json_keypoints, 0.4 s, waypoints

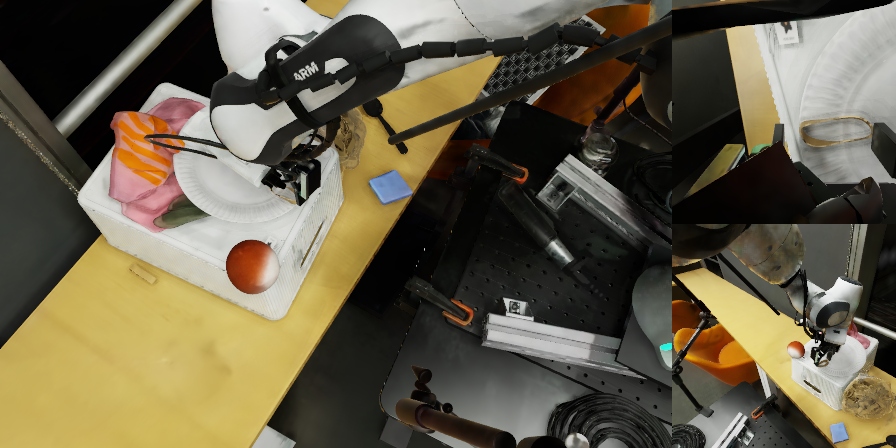R 590 102 197, -13 14 -98, 97 -20 -16, 66. Camera 333 414 945, 19 -36 -91, -88 -47 0
{"arm": {"points": [605.1, 85.0, 314.8, 547.8, 110.4, 203.7, 631.4, 93.6, 190.3]}}

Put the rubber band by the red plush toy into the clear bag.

{"arm": {"points": [611.3, 83.9, 304.6, 562.2, 104.6, 191.4, 630.9, 92.7, 181.4]}}
